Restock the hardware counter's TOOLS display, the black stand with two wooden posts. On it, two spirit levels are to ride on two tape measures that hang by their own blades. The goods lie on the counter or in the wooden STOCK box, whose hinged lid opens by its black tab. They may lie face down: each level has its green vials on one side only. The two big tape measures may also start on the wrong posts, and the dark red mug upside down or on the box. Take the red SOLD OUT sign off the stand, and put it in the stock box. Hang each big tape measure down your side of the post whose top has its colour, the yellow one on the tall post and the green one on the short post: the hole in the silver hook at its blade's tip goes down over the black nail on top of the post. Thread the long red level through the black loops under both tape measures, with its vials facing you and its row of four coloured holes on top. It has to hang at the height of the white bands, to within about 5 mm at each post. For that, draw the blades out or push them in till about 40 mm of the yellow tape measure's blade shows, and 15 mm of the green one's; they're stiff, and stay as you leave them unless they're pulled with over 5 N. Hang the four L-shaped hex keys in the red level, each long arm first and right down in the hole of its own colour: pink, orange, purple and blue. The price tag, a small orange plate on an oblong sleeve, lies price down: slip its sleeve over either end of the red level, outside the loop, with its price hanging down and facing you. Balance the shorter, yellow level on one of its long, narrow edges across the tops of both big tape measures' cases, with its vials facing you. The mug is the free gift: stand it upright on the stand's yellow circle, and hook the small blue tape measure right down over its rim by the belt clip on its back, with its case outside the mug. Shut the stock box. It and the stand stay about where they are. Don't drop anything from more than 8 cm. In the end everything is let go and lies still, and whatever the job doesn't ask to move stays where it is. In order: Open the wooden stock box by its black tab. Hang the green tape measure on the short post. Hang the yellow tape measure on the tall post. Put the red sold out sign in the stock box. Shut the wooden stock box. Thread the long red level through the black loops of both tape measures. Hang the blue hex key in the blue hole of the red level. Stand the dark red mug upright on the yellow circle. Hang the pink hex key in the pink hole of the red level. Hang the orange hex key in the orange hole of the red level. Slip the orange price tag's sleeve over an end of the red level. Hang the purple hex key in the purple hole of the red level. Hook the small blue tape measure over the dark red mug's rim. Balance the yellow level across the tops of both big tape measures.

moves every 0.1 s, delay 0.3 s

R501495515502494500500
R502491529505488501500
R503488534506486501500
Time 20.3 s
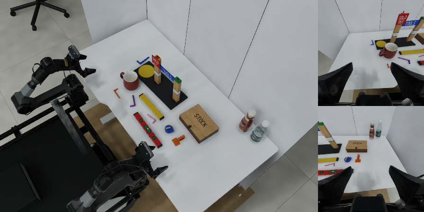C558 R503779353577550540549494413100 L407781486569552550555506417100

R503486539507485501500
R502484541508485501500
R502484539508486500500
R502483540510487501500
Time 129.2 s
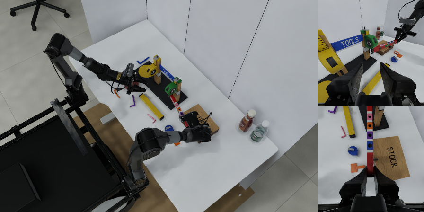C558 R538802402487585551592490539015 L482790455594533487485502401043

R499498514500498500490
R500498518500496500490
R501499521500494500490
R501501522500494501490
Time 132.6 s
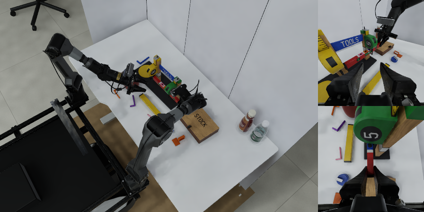C558 R527801439474585546578490562015 L482790455594533487485502401043

hold
R498501501
R496503501
R495503503
R494503505
R494502504
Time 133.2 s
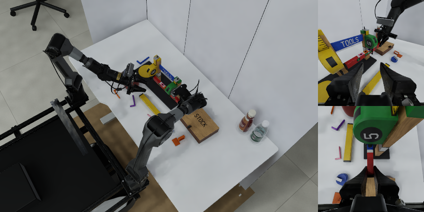C558 R527801439474585546577490563015 L482790455594533487485502401043

R496502502
R497502500
R498503499
R498503499
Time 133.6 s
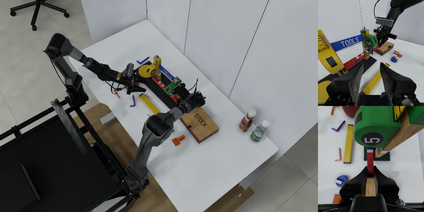C558 R526801441474585546577490563015 L482790455594533487485502401043

R498502499
R498502499
hold
hold
hold
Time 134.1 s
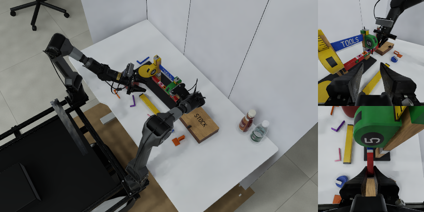C558 R526802441474585546577490563015 L482790455594533487485502401043

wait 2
R498499503
R496498505
R494498507
R494498508
R493498511
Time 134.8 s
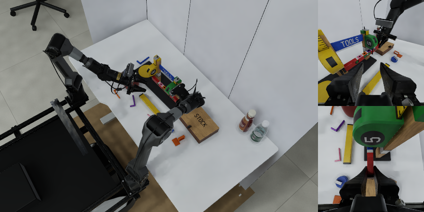C558 R525802441474585546577490563015 L482790455594533487485502401043

R493498512
R496498510
R496499509
R496499510
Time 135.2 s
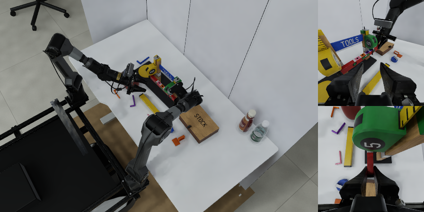C558 R522802444474585546578491562015 L482790455594533487485502401043

R494499511
R494499511
R493501512
R494502511
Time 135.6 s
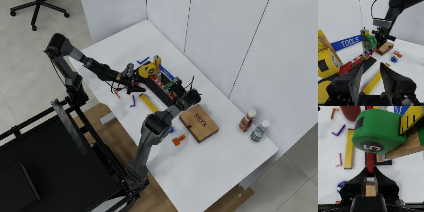C558 R521801445473585545578491562015 L482790455594533487485502401043

R496502507
R498502505
R499502503
R499502502
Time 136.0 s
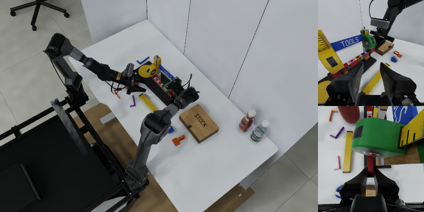C558 R520801448475585547578489562015 L482790455594533487485502401043

R499502501
R499502502
R500502501
R500502501
hold
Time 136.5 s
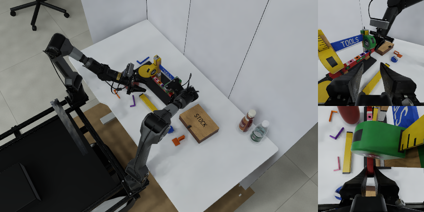C558 R519801449474585546578489562015 L482790455594533487485502401043

hold
hold
hold
R501498499
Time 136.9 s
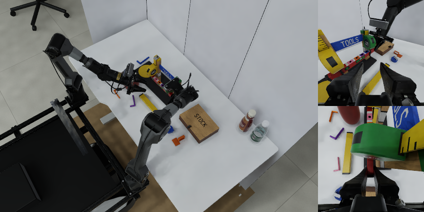C558 R519801449474585546577490563015 L482790455594533487485502401043

R501496498
R501496498
R501496498
R501496498
R501496498
R501496498
R501496499
R500496499
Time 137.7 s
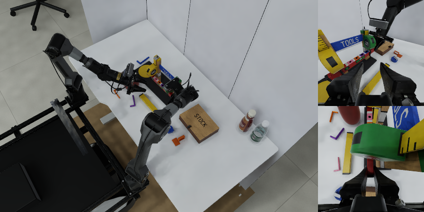C558 R519801449474585546577490563015 L482790455594533487485502401043

R500497500
R501497500
R501497500
R500498500
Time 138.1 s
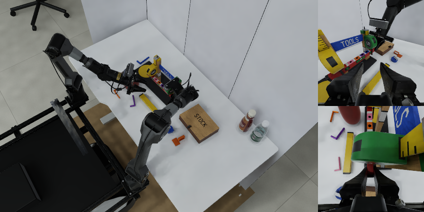C558 R519801449473585545577491563015 L482790455594533487485502401043

R500498500
R501498500
hold
R499498502 L505492503497498508500
R497499503 L511484505495497515500
R496499504 L508476513494494520500
R496499505 L502473521495491522500
R497499505 L492472527497488521500
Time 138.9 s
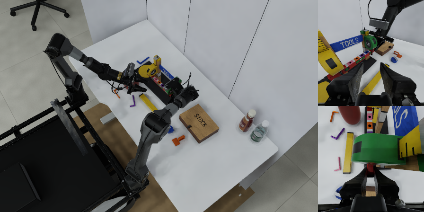C558 R519801449474585546577490563015 L484788455592538487486499401043

R498500504 L486473530498487520500
R499500503 L485481525499489515500
R499503502 L482483527499488514500
R499505502 L479483530499486513500
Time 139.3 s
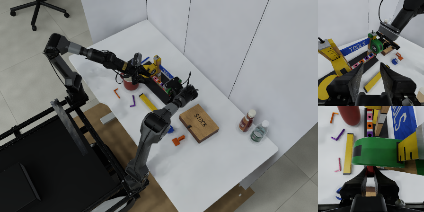C558 R519800450474585546577490562015 L485777462582557495499493400043

R499505502 L481485526500488511500
R499505502 L481492530499487511500
R499505501 L481499536498486512500
R499505501 L485501528498489509500
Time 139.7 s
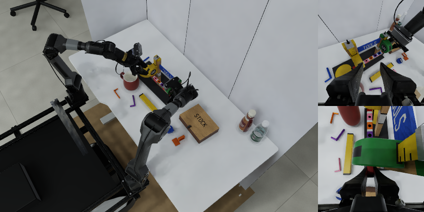C558 R519800450474585546577490563015 L481771471574567505514493401043

R500506500 L489510527498490509500
R501505499 L493519529497490510500
R501504499 L494522530496490510500
R501503499 L496525530496491510493
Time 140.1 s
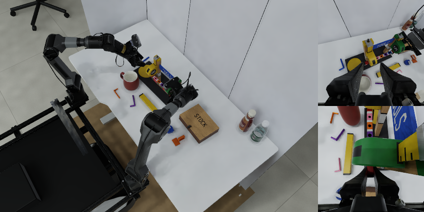C558 R519801449474585546578491562015 L477770481567573514527494404043

R500503499 L498528529496492509493
R500502500 L499530530496493510500
R500502500 L498523521497495507500
R500502500500499501515 L499522522497495507500
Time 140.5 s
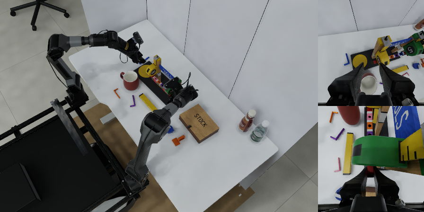C558 R519801449474585546577490562015 L476777492557580519539493408037

R500502500500499500515 L500524525497494507500
R500502500500500500512 L501528529497493508500
R501503499 L499522522497495507500
R504501494 L500521522497495507493
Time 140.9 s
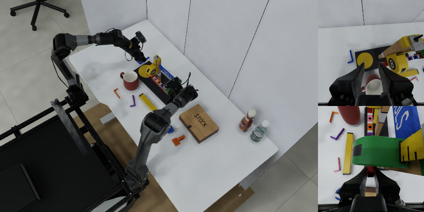C558 R518801450474585546577490563028 L477785500549585520547494412037

R508498488 L500523525497495507493
R511495484 L499528529496493508500
R508494487 L498522521497495507500
R503489487500502500500 L498522521496495507500
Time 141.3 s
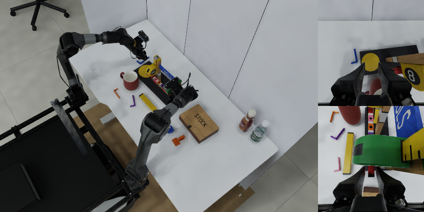C558 R520802448474585546577490563029 L478793509542588522554495416031

R499485486501504500500 L498524523496494508500
R499481484502506500500 L498528528496493509500
R499485487502505500500 L497522520496494508500
R497482489503509500500 L497522521496494508493
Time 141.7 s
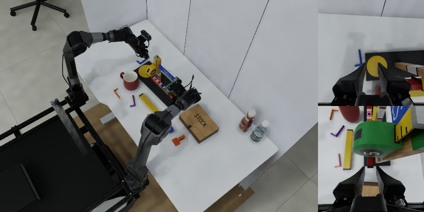C558 R522799444475585547578489561029 L479801518534591522560497420031

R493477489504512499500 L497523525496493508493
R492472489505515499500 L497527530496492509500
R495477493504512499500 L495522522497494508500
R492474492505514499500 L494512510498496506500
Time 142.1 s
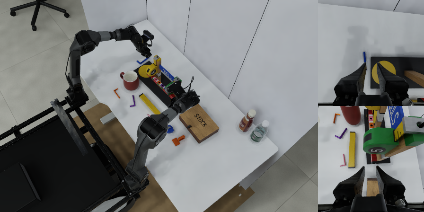C558 R520794440478584550582488555029 L480809526526594521566498425024

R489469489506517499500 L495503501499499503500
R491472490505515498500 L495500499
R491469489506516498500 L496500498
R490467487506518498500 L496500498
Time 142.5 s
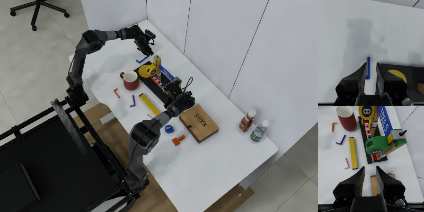C558 R518785436488581558590484541029 L480814532520596521570501428024

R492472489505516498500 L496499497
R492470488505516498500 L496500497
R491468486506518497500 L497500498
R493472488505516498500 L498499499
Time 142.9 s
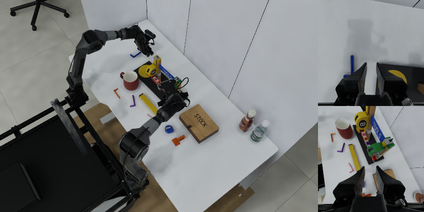C558 R515774432500577564595481523029 L479814532520596520570501428024

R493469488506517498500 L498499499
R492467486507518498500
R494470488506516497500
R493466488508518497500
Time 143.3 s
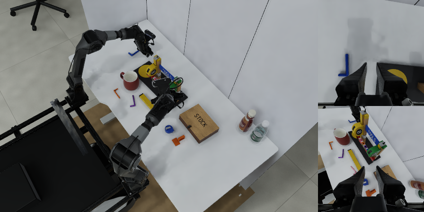C558 R511765428512574566597478507029 L479814532518596520570501428024

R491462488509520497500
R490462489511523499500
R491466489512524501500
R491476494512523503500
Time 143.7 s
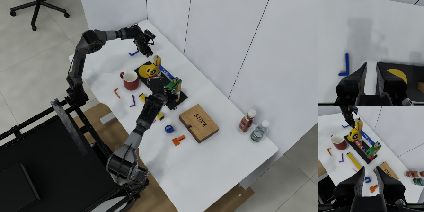C558 R507754423528569567596476484029 L479814532519596520570501428024

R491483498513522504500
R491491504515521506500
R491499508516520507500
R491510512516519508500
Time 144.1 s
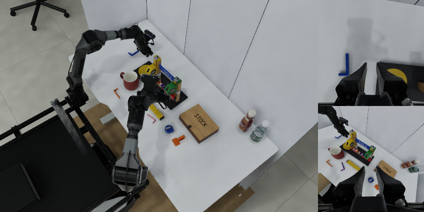C558 R503748421540563566591481463029 L479814532519596520570501428024

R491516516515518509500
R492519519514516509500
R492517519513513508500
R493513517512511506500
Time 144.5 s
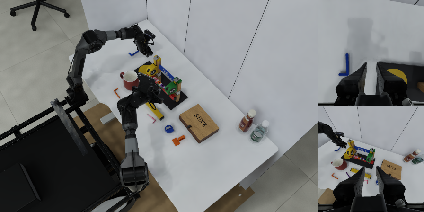C558 R498752423550556566580499440029 L479814532519596520570501428024

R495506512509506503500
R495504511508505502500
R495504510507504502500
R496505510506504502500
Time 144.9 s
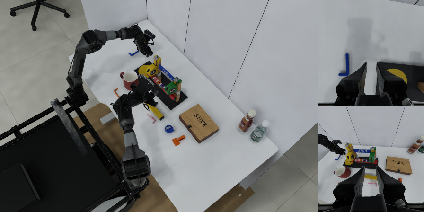C558 R496757427553553565572512432029 L479814532519596520570501428024

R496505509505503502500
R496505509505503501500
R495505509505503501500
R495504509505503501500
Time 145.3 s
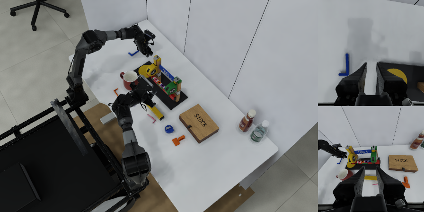C558 R495759428555552565567519428029 L479814532519596520570501428024

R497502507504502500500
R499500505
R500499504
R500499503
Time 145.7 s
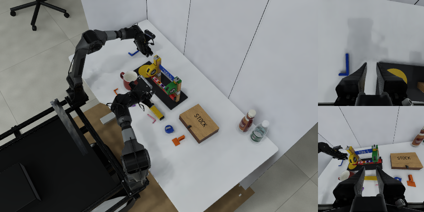C558 R494761430556551566564524427029 L479814532519596520570501428024

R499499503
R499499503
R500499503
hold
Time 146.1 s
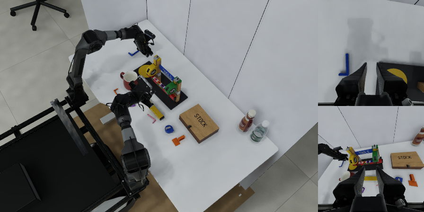C558 R494761430557550566564524427029 L479814532519596520570501428024

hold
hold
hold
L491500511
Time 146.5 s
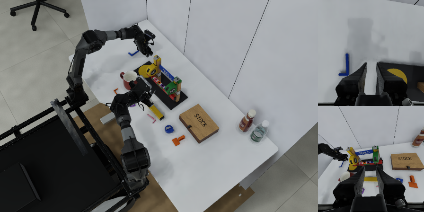C558 R494761431557549566565523427029 L479814532519596520570501428024

L482500522
L476500529
L478500528
L484500523500501499500
L492499514
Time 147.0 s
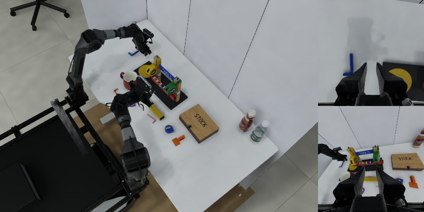C558 R494761431557549566565523427029 L472814538517597520570502428024

L495499511
L495499511
L495499511
L495499511
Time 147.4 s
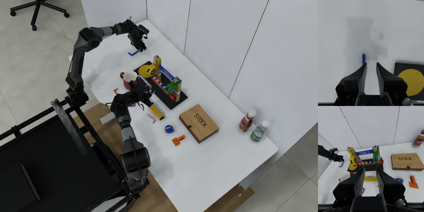C558 R494761431557549566565523427029 L468814543517597519569502427024

L496499510
L497499509
L498499509
L498499509
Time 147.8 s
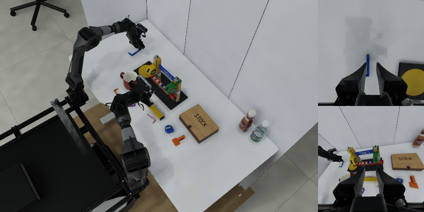C558 R494761431557549566565523427029 L466814546517597519569502427024

L500499507
L501499505
L503499504
L503499503
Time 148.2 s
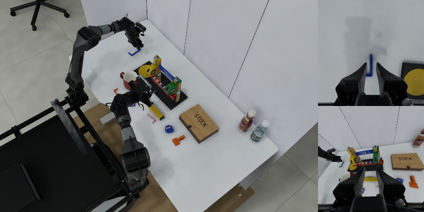C558 R494761431557549566565523427029 L464814548517597519569502427024

L503499503
L503499503
L503500503
L502500502
L501501501
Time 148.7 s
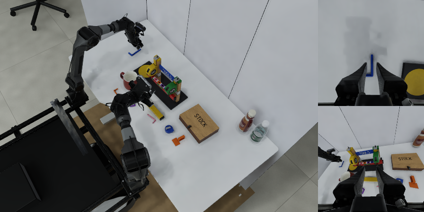C558 R494761431557549566565523427029 L464814548518596519569501427024

L501502501
L500502500
hold
hold
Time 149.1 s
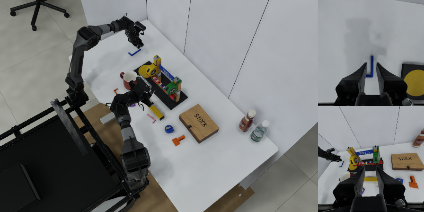C558 R494761431557549566565523427029 L465814548519596519569501428024

hold
L502509502
L504515503
L505515503
L504514502
L503512502
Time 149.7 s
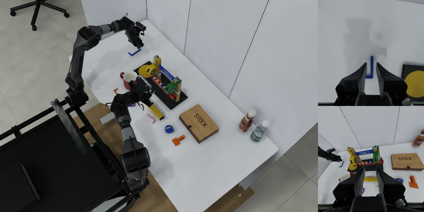C558 R494761431557549566565523427029 L466816549519596519569501428024

L503510501
L502508500
L501508500
L501509500
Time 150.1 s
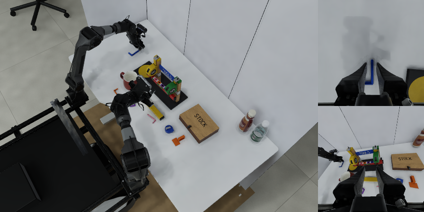C558 R494761431557549566565523427029 L467820550519596520569501428024

L501510499
L501510499
L500507498
L500504497
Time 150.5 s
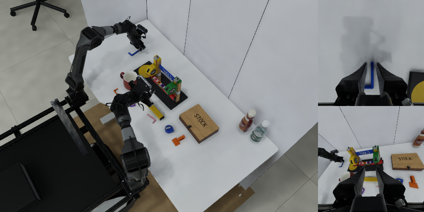C558 R494761431557549566565523427029 L467822551519596520569501428024

L499503497
L499502497
L499502497
L499502497
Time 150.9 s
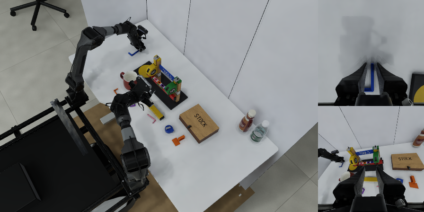C558 R494761431557549566565523427029 L467823551519596520569501428024

L500502498
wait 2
L500500499500500500476
L500500499500500500476
L500501500500500500491
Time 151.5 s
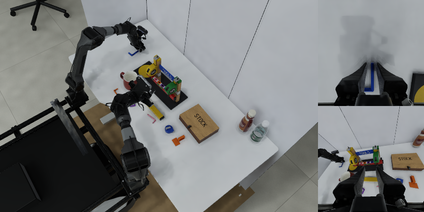C558 R494761431557549566565523427029 L467824551519596520569501428017

L499500500500500500493
L499500500500500500494
L500500500500500500494
L500488500
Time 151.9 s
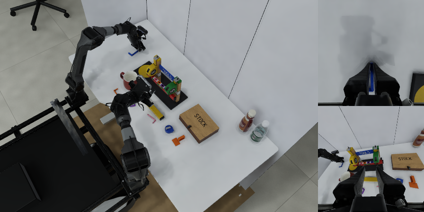C558 R494761431557549566565523427029 L467824551519596519569501428008

L500476499
L499469495498497499494
L499463492496494496494
L499464486493489492494
L498468480490485490494
L497471477487482489494
L495474475486481489494
